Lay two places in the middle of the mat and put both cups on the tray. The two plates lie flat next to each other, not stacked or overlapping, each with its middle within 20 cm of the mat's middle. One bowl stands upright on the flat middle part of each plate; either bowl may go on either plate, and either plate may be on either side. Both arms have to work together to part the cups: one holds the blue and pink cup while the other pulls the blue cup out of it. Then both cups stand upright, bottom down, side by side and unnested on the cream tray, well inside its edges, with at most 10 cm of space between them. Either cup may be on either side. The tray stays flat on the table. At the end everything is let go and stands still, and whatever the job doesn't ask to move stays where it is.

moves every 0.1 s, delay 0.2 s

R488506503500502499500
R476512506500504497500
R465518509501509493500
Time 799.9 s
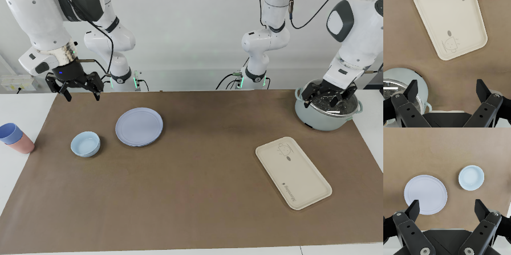C556 R416637369498600500400498494087e401589486 L616648374503600503400503500087e604590491

R459521512501514489500
R461519515501517485500
R465516516500520484500
R469514517500521483500
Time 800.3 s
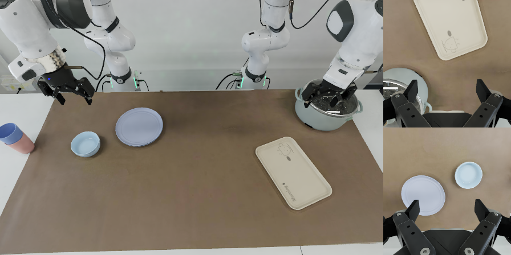C556 R405644370505600503400505506087e400589487 L616648374503600503400503500087e604590491

R472513517500523483500
R474513516500523483500
R474513515500524483500
R474513515500524483500
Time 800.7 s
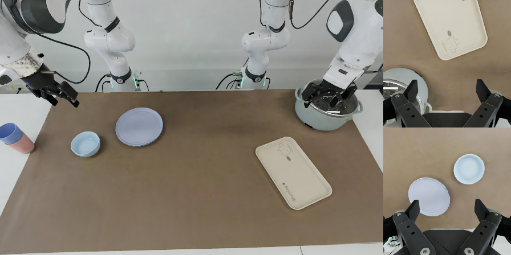C556 R395648373522598502406520527087e397588489 L616648374503600503400503500087e604590491

R474513514501524483500
R473513514501524483500
R474513513501524483500
R474512513500524483500
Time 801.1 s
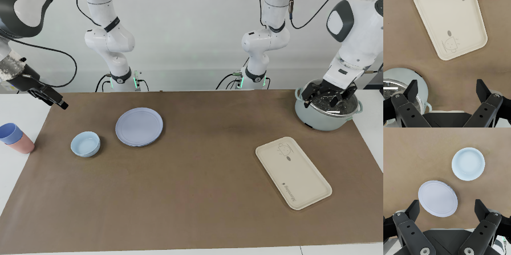C556 R386653375537593498419533549087e394588491 L616648374503600503400503500087e604590491

R474512513500524483500
R474511513500524483500
R474511513500524483500
R474511512500524483500
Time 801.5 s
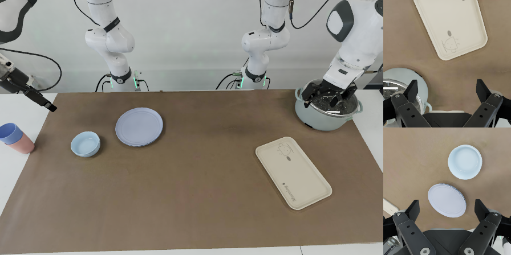C556 R376658378550586491439543566087e392588492 L616648374503600503400503500087e604590491

R474511511501524483500
R474511510501524483500
R473511509501525483500
R472512508501525483500
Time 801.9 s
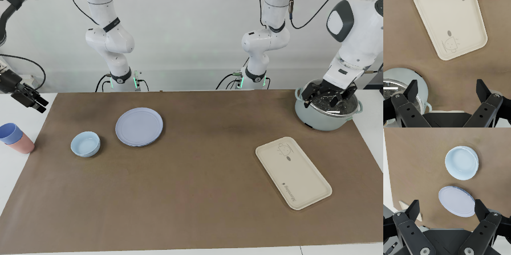C556 R367663381560577480463549579087e390588494 L616648374503600503400503500087e604590491

R471513507501524483500
R470514507501524483500
R469515506502524483500
R469515505502524483500
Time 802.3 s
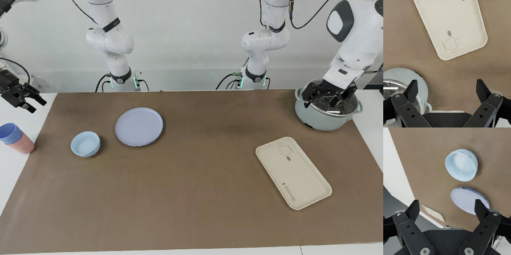C556 R358666384566567466491551585087e388588494 L616648374503600503400503500087e604590491

R468515505502524483500
R468515505502524483500
R467515505502524483500
R467515505502524483500
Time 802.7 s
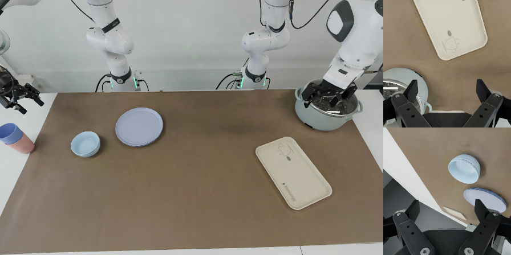C556 R349671385567557453520548586087e386589493 L616648374503600503400503500087e604590491

R467515506502524483500
R467515506502524483500
R467515506502524483500
R467515506502524483500
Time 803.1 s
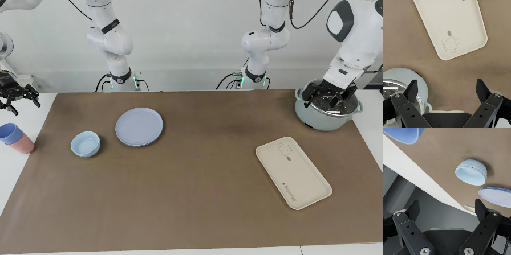C556 R338677388562547437549539578087e383590491 L616648374503600503400503500087e604590491

R466516506502524483500
R466517506502524483500
R466518506502524483500
R467519505502524484500
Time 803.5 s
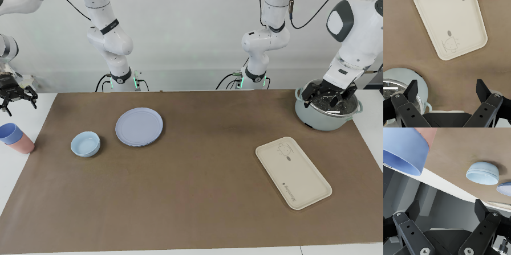C556 R330681389555540427569528567087e381590490 L616648374503600503400503500087e604590491

R467519505502524484500
R467522505502524484500
R466524505502523484500
R468527504501519486500
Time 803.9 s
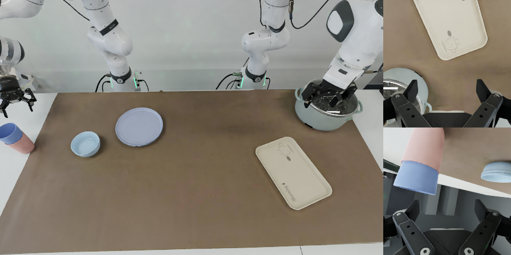C556 R320687390542535416586514549087e378591487 L616648374503600503400503500087e604590491

R472528502501515490500
R476526500500511493500
R483518499500507495500
R487514497499504497500
